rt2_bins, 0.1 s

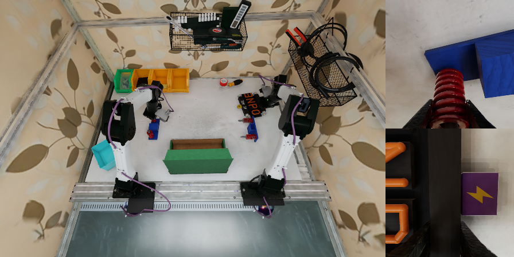R 490 -405 28, 34 6 -94, 17 -99 0, 24. L 406 262 55, 8 26 -96, -96 30 0, 29. Camera -114 -4 840, 49 3 -87, 0 -100 -4

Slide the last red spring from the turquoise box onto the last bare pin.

0 128 128 128 128 128 128 255 128 128 128 128 128 128 255
